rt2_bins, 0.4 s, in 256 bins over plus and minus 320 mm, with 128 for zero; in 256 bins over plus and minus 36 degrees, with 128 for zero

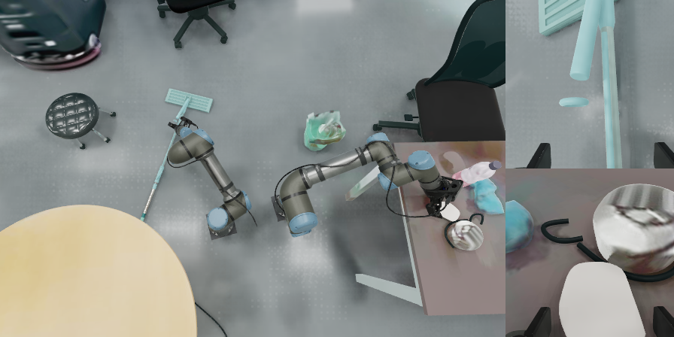R -284 -726 808, -62 -46 -64, -60 80 0, 87. L 787 368 85, 63 26 -73, -41 -69 -60, 87. Camera -284 89 1960, 31 -9 -95, -27 -96 0

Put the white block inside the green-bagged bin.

0 125 126 125 129 128 128 118 128 128 128 128 128 128 1
